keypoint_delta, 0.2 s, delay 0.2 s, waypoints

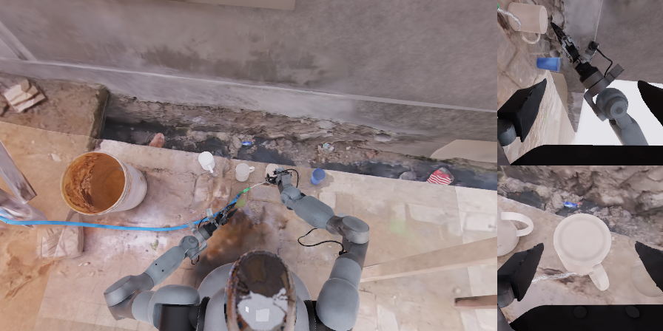R 150 1438 590, -17 68 72, 97 0 23, 92. L -65 1324 356, 75 6 66, 0 -100 9, 91. Camera 1609, 0 92 40, 100 0 0

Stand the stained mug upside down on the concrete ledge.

R492464490492497497501502501 L500500500500497501499505500
